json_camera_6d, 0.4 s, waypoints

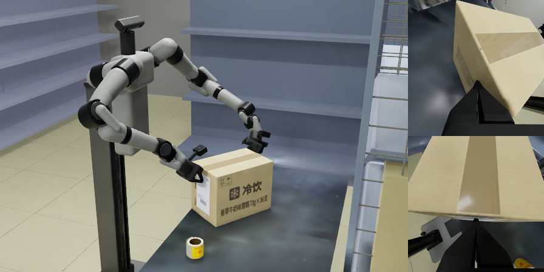R -12 174 1835, 57 54 62, 60 23 -76, 0. L 212 105 2030, -17 85 -50, -91 -32 -24, 0. Camera 967, 0 -94 -34
{"right": {"position": [-0.012, 0.174, 1.835], "rotation": [0.553, -0.811, 0.190, 0.605, 0.234, -0.761], "gripper": 0.000}, "left": {"position": [0.212, 0.105, 2.030], "rotation": [0.368, -0.414, -0.832, -0.915, -0.322, -0.244], "gripper": 0.000}}

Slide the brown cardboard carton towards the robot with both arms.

{"right": {"position": [-0.050, 0.158, 1.878], "rotation": [0.583, -0.812, 0.036, 0.506, 0.328, -0.798], "gripper": 0.000}, "left": {"position": [0.204, 0.109, 2.005], "rotation": [0.431, -0.322, -0.843, -0.840, -0.485, -0.244], "gripper": 0.000}}
